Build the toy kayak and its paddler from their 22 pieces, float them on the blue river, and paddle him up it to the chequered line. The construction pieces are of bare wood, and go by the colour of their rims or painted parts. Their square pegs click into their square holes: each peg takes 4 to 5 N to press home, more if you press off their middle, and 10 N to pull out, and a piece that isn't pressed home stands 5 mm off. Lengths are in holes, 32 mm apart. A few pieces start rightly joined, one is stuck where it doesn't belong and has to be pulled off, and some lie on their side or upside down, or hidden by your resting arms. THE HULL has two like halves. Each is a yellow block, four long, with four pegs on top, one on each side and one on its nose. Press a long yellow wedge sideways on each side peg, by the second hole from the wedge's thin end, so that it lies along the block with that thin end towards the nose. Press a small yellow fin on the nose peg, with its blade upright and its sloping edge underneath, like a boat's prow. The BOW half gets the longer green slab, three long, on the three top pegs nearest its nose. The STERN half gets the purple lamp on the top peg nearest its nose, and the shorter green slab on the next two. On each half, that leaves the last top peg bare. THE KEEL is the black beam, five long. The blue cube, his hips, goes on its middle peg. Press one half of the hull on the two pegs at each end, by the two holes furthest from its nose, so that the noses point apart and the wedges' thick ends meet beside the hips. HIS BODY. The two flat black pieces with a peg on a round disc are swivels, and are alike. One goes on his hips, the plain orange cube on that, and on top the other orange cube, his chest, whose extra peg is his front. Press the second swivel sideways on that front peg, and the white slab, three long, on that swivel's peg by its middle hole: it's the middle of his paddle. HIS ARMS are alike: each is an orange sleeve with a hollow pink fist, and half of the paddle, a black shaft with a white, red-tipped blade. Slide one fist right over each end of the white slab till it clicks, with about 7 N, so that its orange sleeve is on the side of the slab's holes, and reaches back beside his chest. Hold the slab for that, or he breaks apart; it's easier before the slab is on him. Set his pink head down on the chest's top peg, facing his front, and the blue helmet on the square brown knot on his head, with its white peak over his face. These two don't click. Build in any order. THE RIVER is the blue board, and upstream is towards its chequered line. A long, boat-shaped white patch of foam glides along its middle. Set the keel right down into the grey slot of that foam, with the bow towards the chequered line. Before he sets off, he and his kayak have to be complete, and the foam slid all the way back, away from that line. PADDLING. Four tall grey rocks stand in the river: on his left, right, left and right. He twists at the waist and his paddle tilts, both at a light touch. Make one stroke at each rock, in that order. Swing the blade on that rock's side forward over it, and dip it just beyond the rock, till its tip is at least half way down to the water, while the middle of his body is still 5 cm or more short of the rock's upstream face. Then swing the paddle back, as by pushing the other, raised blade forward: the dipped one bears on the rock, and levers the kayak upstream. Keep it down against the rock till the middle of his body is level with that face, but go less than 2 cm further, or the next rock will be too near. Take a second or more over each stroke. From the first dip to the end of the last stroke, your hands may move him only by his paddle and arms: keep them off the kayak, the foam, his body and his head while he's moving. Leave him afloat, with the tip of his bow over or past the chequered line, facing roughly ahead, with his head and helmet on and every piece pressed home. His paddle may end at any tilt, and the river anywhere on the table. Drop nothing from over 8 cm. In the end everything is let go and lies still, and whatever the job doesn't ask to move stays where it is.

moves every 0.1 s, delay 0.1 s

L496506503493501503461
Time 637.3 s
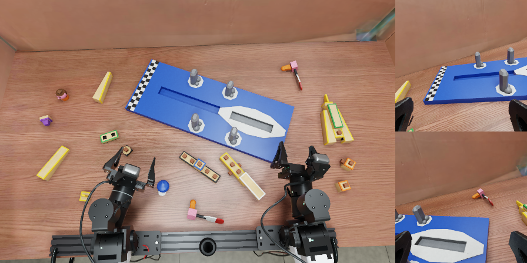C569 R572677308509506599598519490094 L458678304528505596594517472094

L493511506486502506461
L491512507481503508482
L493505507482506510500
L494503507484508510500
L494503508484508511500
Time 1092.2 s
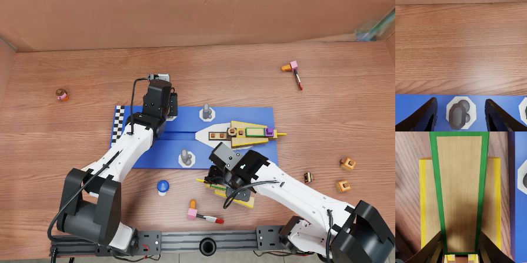C569 R530707282501600500524500597031 L474691357503568573600497499048

R496514498
R496512498
R496508499
R496504499
R496500498
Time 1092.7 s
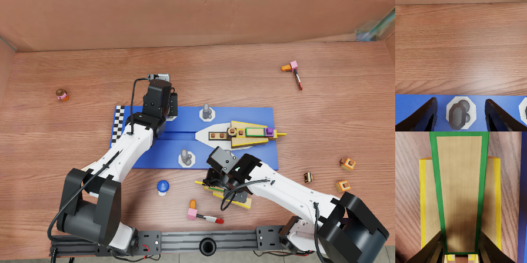C569 R530713282502600499524500597031 L474691357503568573600497499048

R494497497499500504490
R495499498500500503490
R496502499
R497504500
R498503500501499501490
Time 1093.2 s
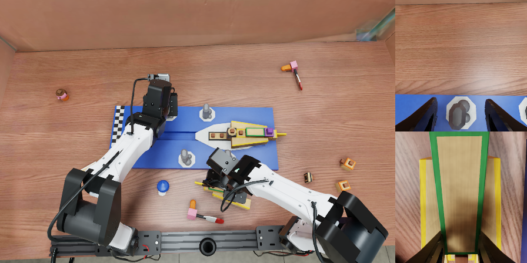C569 R529714281501600499524500597031 L474691357503568573600497499048

R498501500
R498501500
R498501500
R498501500
R498500500
R497500501
R497500501
R497500501
R497500501
R497500501
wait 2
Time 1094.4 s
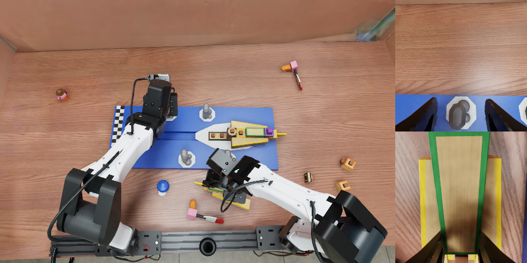C569 R529715281501600500524500597031 L474691357503568573600497499048

R499499500500500501527
R499499500500500501527
R500499499500500501518
hold
R501499499
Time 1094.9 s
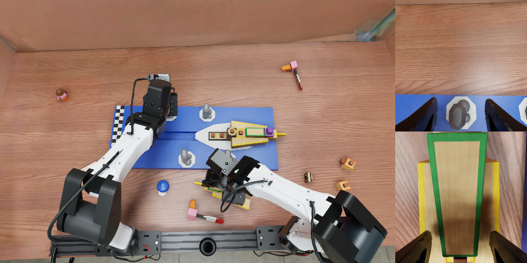C569 R529715282500600500523500597057 L474691357503568573600497499048

R500498499
R500498499
R500498499
R500498499 L508497488498508502507
R500498499 L517494477497515504507
R497484502501500502500 L523491469496521506500
R495469504502500503500 L527487466497524506500
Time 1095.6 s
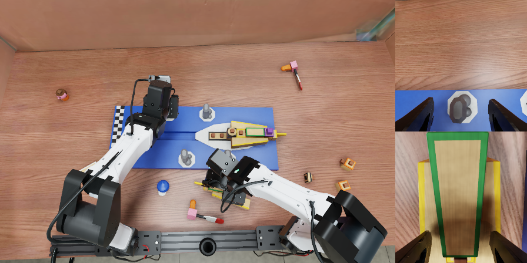C569 R529715281501600500523500597057 L475691353505571570600501492055

R490463508504500505500 L524491469498521505500
R494460515508505509500 L524498466496522506500
R506462515508510508500 L526501461495524507500
R519468517509516509500 L529501457494527507500
R524474521510521510500 L530499457495529507500
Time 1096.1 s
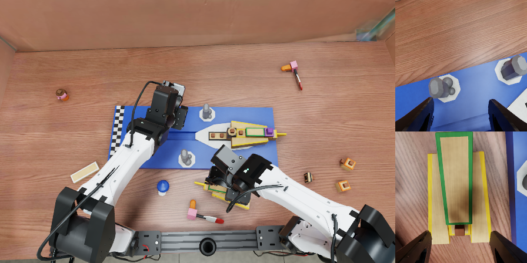C569 R533702285494600507533495594057 L485688341518577562593508463055

R530480520510523509500 L530500457495529507500
R535487514508524507500 L530501457496529507500
R536489514507524507500 L530501457496529506500
R535489514508524508500 L529501457496529506500
R535489514508524508500 L529501457495529506500
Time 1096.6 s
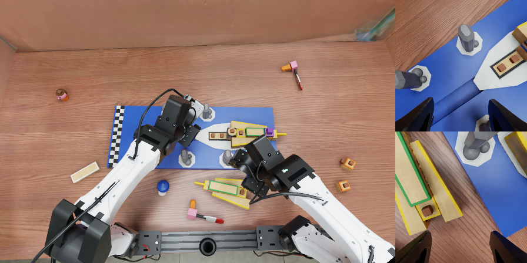C569 R546697291489597521560490579057 L495689328527583549577511437055

R534489514508523508500 L529500458496529506500
R533489514508523508500 L530497460497528505500
R532489514508522509500 L531495462497528504500
R532489513509522509500 L530496462497528504500
R532489513509522509500 L530499462496528504500
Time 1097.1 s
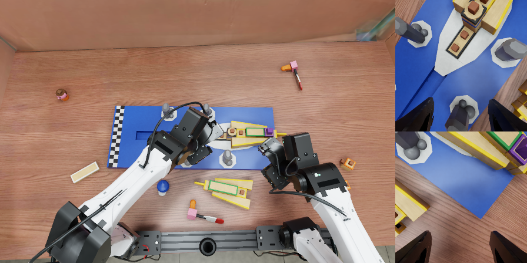C569 R561693297489593536584489553057 L505691313532589532551512415055

R531489513509521509500 L529503462495528504500
R531489513508521509500 L529507461494528505500
R531489513508521510500 L529508460494528505500
R532489513509522510500 L529508460494528505500
R527485513509519509500 L528509460494527505500
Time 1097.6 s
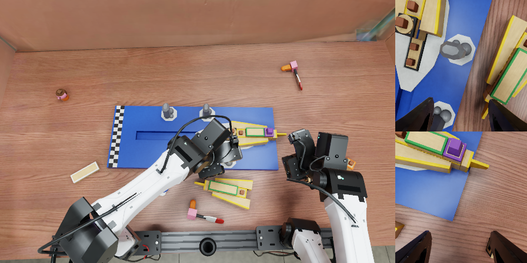C569 R577688304495586551598494520057 L517693298531594513516508402055

R522483512509515508500 L527511460494527505500
R519479513509513507500 L526514460493527506500
R519476515510512506500 L524515461493526505500
R514476513509509504500 L518511471495519503500
R508480510507505502500 L513505474495515500500
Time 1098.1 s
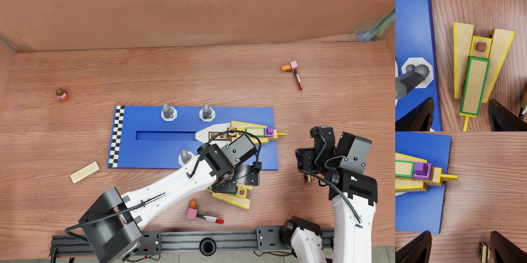C569 R583685307498582558600499505057 L526698286524597500489502401055

R504484507505503501500 L511500474495512498500
R504484507505502500500 L509499478495509498500
R504488505504502500500 L504506485496506499500
R503491504503501500500 L501511493497504500500
R502493503 L499515495497503501500
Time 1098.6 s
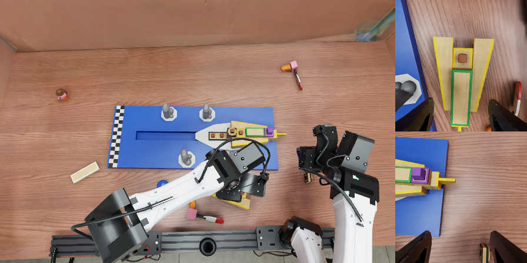C569 R583685307497582558600501504057 L529698283526596497482502402055

R502495502502501500500 L496518494497503502500
R501497501 L494518493496503503500
R501498500500501500500 L493518493496503503500
R502500499 L493518493497502503500
R501502499 L492518494497502503500
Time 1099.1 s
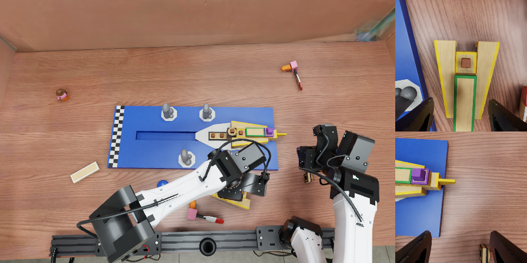C569 R583685307498582558600500503057 L530702283526597497481502402055

R501502498 L491516494497502503500
R501502498 L492514494497502503500
L492511494497502502500
L492510494497502502500
R502498500 L492510494497502502500
